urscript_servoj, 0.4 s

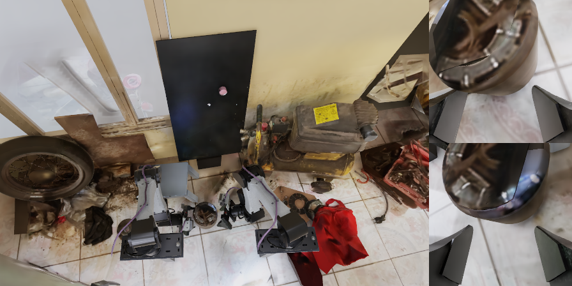R joints 22 206 78 75 -53 -26, 173 -22 58, 3 87 -49, 92 -21 -32, 86. L joints 8 207 81 32 66 118, 177 113 47, 9 -91 -41, -93 7 -35, 87. Camera -112 34 1413, 46 -3 -89, -4 -100 1
servoj([0.3881, 3.5969, 1.3577, 1.3039, -0.9180, -0.4455]) # right
rq_move(3) # right
servoj([0.1309, 3.6162, 1.4106, 0.5498, 1.1467, 2.0601]) # left
rq_move(0) # left

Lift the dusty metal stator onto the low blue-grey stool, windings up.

servoj([0.3882, 3.5969, 1.3577, 1.3039, -0.9179, -0.4439]) # right
rq_move(0) # right
servoj([0.1270, 3.6029, 1.4093, 0.5486, 1.1712, 2.0551]) # left
